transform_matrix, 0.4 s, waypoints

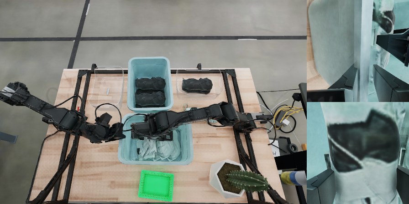R -76 41 118, 2 27 -96, -1 -96 -27, 55. L -88 159 174, 0 -70 -72, 0 -72 70, 15. Camera -260 7 934, 41 1 -91, 0 -100 -1
right matrix: 1.000 -0.010 0.022 -0.076 -0.015 -0.964 0.266 0.041 0.018 -0.266 -0.964 0.118; gripper: 0.055
left matrix: 1.000 0.002 -0.004 -0.088 -0.002 -0.718 -0.696 0.159 -0.005 0.696 -0.718 0.174; gripper: 0.015

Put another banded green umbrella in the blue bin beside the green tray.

right matrix: 1.000 -0.010 0.024 -0.076 -0.016 -0.965 0.260 0.041 0.021 -0.261 -0.965 0.118; gripper: 0.073
left matrix: 1.000 0.001 0.000 -0.088 0.001 -0.729 -0.685 0.159 -0.001 0.685 -0.729 0.174; gripper: 0.000
